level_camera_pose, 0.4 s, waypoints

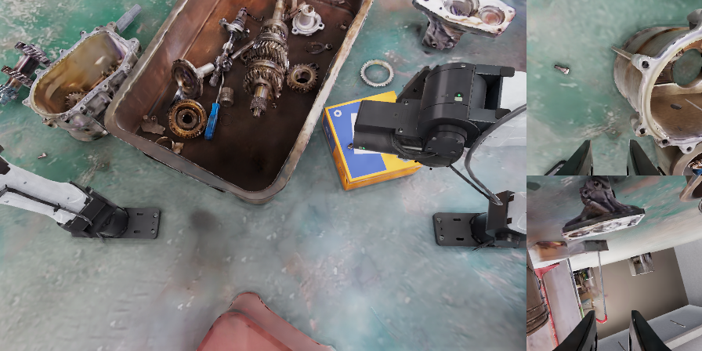R 251 454 310, 36 43 83, -84 -24 49, 22. L -584 506 318, 12 97 23, 64 -25 73, 23. Camera 705, -7 95 31, 100 8 0
R563613327536543583416476549022 L354626329512597523564475573023

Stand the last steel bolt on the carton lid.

R580611338550554568444460573022 L349644326525595518517477596022
